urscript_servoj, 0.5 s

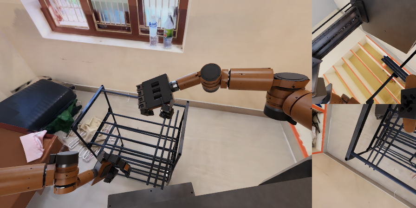R joints 156 -69 13 63 -48 23 -88, 532 -67 359, 9 -28 -95, -62 -77 17, 43, tips -95 -76 147, -98 -119 153, -76 -137 149, -37 -90 43, -19 -109 35. L joints -106 -74 -25 78 13 -42 28, 363 111 99, -42 -91 -1, 3 0 -100, 37, tips -96 78 145, -94 114 151, -72 132 148, -37 90 43, -18 109 36. Torso joints 512. Base. Head -8 50. Camera 97 -6 947, 64 -9 -76, -14 -99 0
servoj([2.7195, -1.2030, 0.2192, 1.1001, -0.8437, 0.3949, -1.5354]) # right
rq_move(182) # right
set_thumb([-0.095, -0.076, 0.147]) # right
set_index([-0.098, -0.119, 0.153]) # right
set_middle([-0.076, -0.137, 0.149]) # right
set_ring([-0.037, -0.090, 0.043]) # right
set_little([-0.019, -0.109, 0.035]) # right
servoj([-1.8514, -1.2883, -0.4397, 1.3529, 0.2351, -0.7395, 0.4962]) # left
rq_move(192) # left
set_thumb([-0.096, 0.078, 0.145]) # left
set_index([-0.094, 0.114, 0.151]) # left
set_middle([-0.072, 0.132, 0.148]) # left
set_ring([-0.037, 0.090, 0.043]) # left
set_little([-0.018, 0.109, 0.036]) # left
set_torso([0.512])
set_base([0.000, 0.000, 0.0000])
set_head([-0.1387, 0.8700])

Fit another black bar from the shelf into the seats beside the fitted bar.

servoj([2.7379, -1.2441, 0.2610, 1.0382, -0.9230, 0.5036, -1.5393]) # right
rq_move(184) # right
set_thumb([-0.095, -0.077, 0.146]) # right
set_index([-0.099, -0.119, 0.153]) # right
set_middle([-0.076, -0.138, 0.149]) # right
set_ring([-0.037, -0.090, 0.042]) # right
servoj([-1.8369, -1.5471, -0.5462, 1.0897, 0.3634, -0.7153, 0.4594]) # left
rq_move(194) # left
set_thumb([-0.096, 0.077, 0.146]) # left
set_index([-0.094, 0.114, 0.152]) # left
set_middle([-0.072, 0.133, 0.148]) # left
set_head([-0.1382, 0.8680])
